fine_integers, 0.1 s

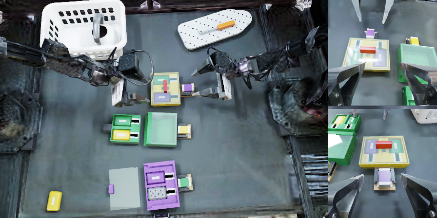R 83 -130 61, 2 85 -53, 100 -3 -1, 61. L 58 29 84, -8 -78 -62, -99 2 10, 61. Camera -279 -7 831, 34 -2 -94, -6 -100 0
8334,-13026,6091,-16355,-15852,-8984,6112,5781,2870,8363,16834,-16347,7033,6089

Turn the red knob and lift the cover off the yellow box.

8850,-12384,3863,-16114,-16026,-9008,6200,8747,-1505,8206,16806,-17054,7919,6168
